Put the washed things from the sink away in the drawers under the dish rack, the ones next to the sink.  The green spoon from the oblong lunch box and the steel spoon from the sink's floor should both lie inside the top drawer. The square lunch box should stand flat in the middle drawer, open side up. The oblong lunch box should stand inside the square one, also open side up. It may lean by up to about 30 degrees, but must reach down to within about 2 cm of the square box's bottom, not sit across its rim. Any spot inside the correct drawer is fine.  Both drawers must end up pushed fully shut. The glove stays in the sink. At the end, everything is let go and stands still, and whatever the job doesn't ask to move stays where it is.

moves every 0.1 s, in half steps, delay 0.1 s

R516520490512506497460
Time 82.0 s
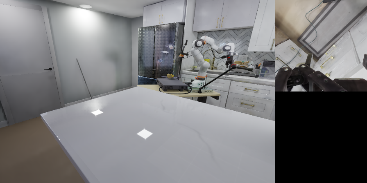C518 R834564726497598479506521597087e718478750

R531540479524510496460
R556572464544520489460
R573598452557524486463
R585612444562528484472
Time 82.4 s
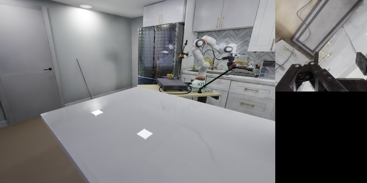C518 R840571723502600496515504599057e725476747

R591616440563530483481
R590608447557528482489
R588598452550526483500
R583586459542524484500
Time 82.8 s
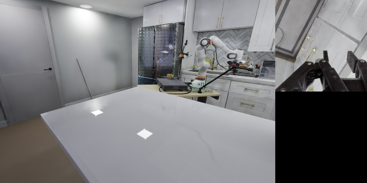C518 R852587715514595527528470591038e743472740

R577578462536520484500
R574572463532520482500
R570570462530518483500
R570572462531518481500
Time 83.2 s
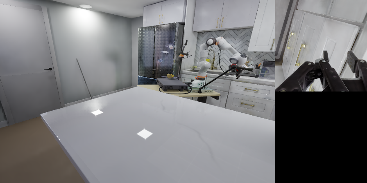C518 R862598711528586543535449579038e764473738

R570574462533518480500
R577582461535520476500
R582590456536522475500
R587600454539524472500
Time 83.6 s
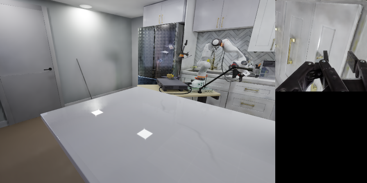C518 R872608707543572554536431563038e784480736

R593606455540526470500
R594608462538524469500
R595606466536524470500
R588594476530520472500
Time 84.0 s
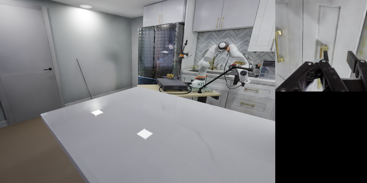C518 R885622702561553559532416543038e804494730

R583582483528518473500
R575566490523516478500
R568554496520514480500
R559544501516510483500
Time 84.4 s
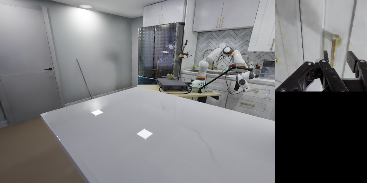C518 R896634701571539559526408529038e815509723

R552536506513508486500
R542528508509506489500
R535522509507506490500
R525514507503504493500
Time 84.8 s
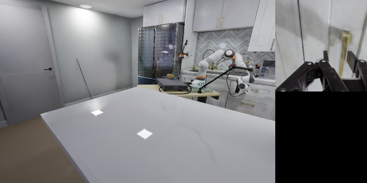C518 R903639703575533558523406524038e819516721

R517508506502504495500
R510506502
R504506500
R501504498
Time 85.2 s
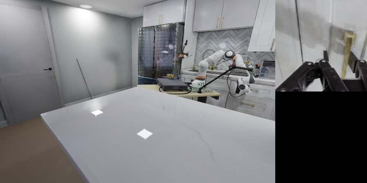C518 R905640704575531558521405523038e820518721

R499504497
R499504497
R499504497
R499504497
R497504497
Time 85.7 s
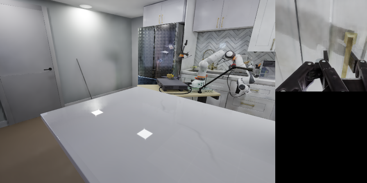C518 R906640704576530558521405523038e820519720

R496504498
R496504498
R496504498
R496504498
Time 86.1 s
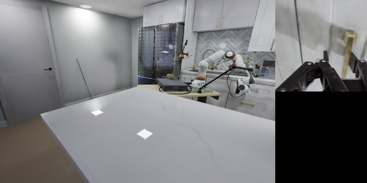C518 R906640704576530557520405522038e819518720

R496504498
R496504498
R496504498
R495492498
R493482497
R492476494
R490470493
R489470495
R490470498
R491472505
R494474508
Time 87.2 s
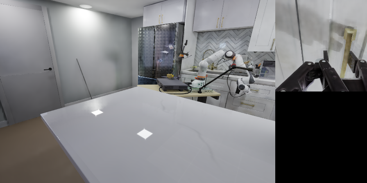C518 R905639702577530556521405523038e819518719

R495474511
R495474511
R496476509
R496482509
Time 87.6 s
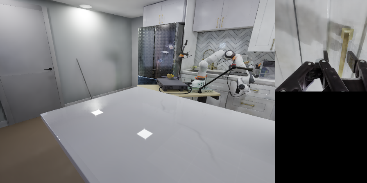C518 R905637702577530556520405522038e818517720

R496492509
R497500507
R498506504
R500506500
